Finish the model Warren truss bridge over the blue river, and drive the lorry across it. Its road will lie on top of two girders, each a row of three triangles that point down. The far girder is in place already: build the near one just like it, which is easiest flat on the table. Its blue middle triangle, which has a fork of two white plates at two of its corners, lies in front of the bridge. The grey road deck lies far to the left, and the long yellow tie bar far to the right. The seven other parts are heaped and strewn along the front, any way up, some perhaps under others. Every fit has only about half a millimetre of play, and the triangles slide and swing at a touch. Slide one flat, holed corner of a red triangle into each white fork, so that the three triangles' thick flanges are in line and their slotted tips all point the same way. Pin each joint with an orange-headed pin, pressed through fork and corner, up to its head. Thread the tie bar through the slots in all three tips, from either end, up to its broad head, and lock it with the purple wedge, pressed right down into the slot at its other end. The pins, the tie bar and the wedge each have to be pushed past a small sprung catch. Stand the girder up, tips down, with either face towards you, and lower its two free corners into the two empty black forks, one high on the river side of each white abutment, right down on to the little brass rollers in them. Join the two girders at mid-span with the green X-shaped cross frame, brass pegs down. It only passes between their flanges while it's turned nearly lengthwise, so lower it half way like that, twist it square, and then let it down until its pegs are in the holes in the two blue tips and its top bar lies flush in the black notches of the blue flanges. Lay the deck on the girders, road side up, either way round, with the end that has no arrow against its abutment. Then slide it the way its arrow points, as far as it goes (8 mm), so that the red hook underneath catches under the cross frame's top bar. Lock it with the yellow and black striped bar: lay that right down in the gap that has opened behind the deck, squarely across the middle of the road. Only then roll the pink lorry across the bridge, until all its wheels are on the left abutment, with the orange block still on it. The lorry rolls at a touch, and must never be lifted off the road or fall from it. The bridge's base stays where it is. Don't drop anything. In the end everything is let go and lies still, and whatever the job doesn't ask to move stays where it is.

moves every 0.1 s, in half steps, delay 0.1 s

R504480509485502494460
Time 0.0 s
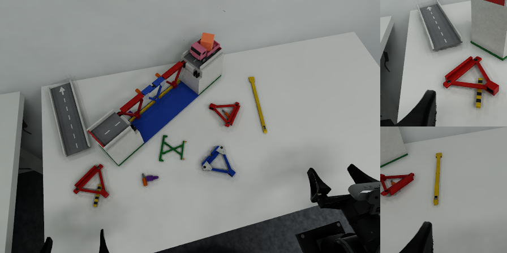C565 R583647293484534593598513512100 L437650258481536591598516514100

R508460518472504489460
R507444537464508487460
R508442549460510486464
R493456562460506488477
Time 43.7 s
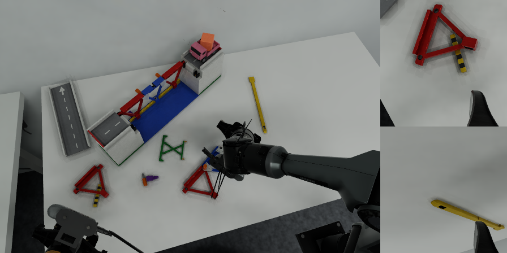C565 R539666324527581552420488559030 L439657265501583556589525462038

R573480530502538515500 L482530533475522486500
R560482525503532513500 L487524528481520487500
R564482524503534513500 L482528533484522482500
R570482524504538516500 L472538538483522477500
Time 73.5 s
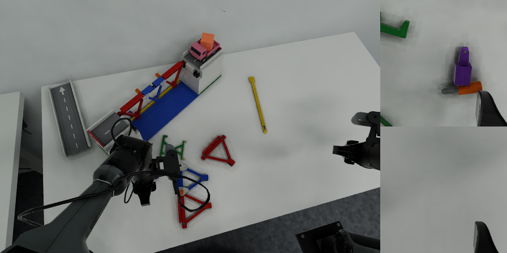C565 R602655307507591542599500483030 L470674292499600496517496402028

L504496509
L501498502
hold
hold
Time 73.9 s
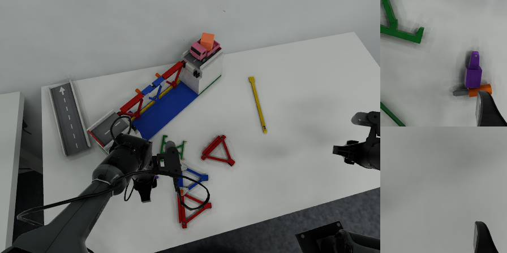C565 R602655307507591542599500483030 L471673293500600498516498401028

hold
L499518514500502500500
L498530526500504500500
L495536528500506500500
L494542517
L494540507
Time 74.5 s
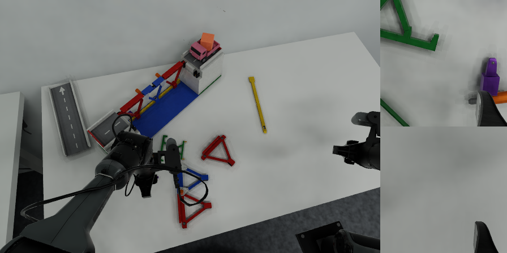C565 R602655307507591542599500483030 L471676297500600499514499401028

L498534501
L497532497
L495532495
L496534491
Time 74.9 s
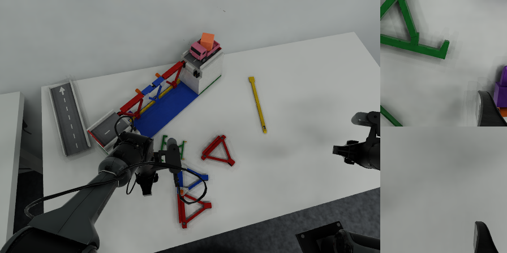C565 R602655307507591542599500483030 L471680299501600501513501401028

L495532488493500502500
L495532488493500502500
L495532488493500502500
L495528488
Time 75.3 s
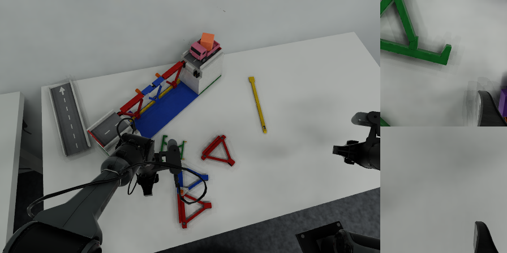C565 R602655307507591542599500483030 L471682299500600501513501401028

L495524488
L495524488
L495524488
L495524488
L495524488
L495522488
L497520489
L497520489
L497520489
L495520488
L497520489
L497520489
L497520489
L497520489
L497520489
L499488494498500501500
L504454499500500500500
L502434499
L502418500
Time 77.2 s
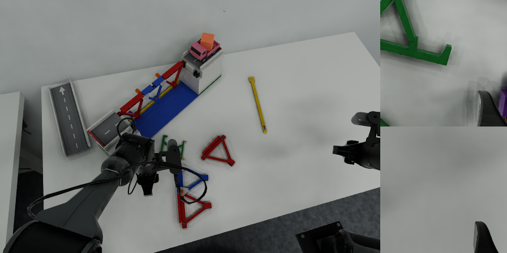C565 R602655307507591542599500483030 L471681299500600500513500401028

L500436498
L499460496
L499478496
L499482496
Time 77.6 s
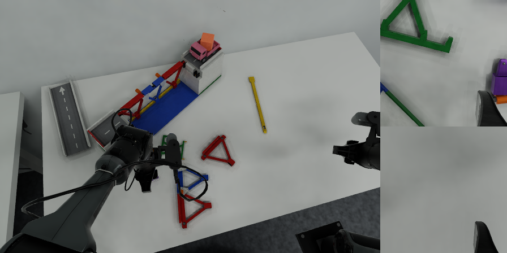C565 R602655307507591542599500483030 L471674299500600501513501401028

L499482498
L499482498
L500486498
L500490498
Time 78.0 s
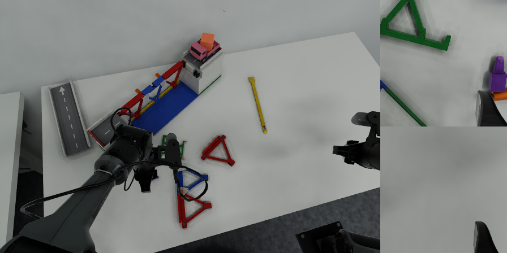C565 R602655307507591542599500483030 L471672299500600500513500401028

L500496500
hold
hold
hold
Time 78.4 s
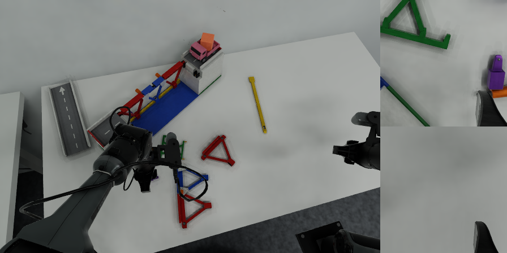C565 R602655307507591542599500483030 L471672299500600501513501401028

L496522493
L493540486496498501500
L492544484
L494546490
L498548493
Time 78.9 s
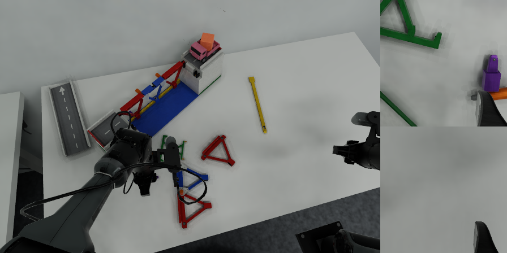C565 R602655307507591542599500483030 L470675297500600499513499401028

L497540495
L499534498
L498530500
L498532500
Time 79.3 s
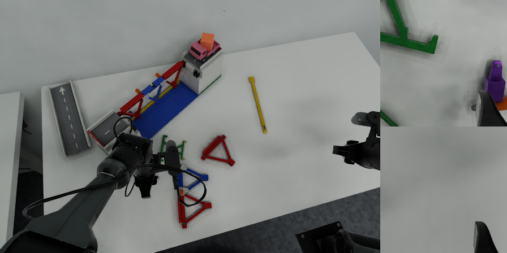C565 R602655307507591542599500483030 L470679297500600499513499401028

L499532498
L499532498
L499532498
L498530500
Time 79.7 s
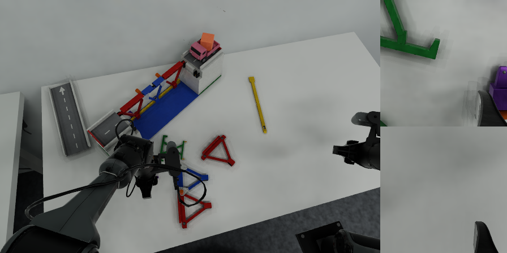C565 R602655307507591542599500483030 L470682297500600499513499401028

L500528502
L500524500
L500518500
L500516500
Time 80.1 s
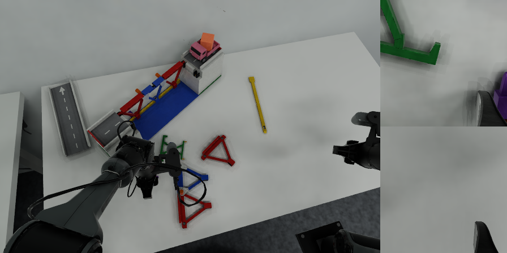C565 R602655307507591542599500483030 L470684297500600499513499401028

L500514500
L500514500
L500514500
L498512500
L499508498
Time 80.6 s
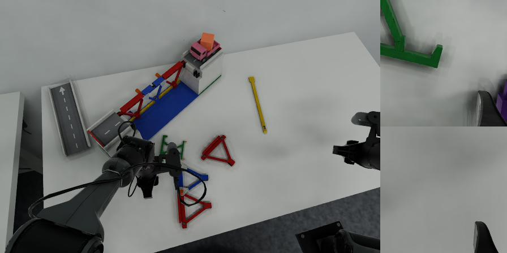C565 R602655307507591542599500483030 L470685297500600499513499401028

L499504498
L499504498
L499504498
L499504498
L499504498
L499504498
L499504498
L499504498
L499504498
L499504498
L499504498500500500479
L499504498500500500479
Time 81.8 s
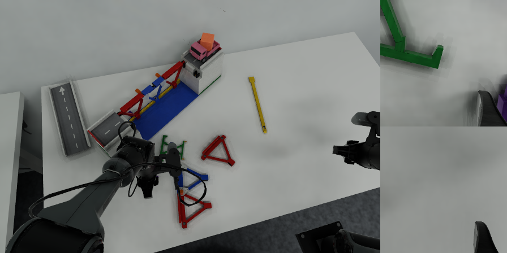C565 R602655307507591542599500483030 L470685298500600499513499401022

L499504494498500501491
L499504494498500501494
L499504494498500501494
L499504494498500500494
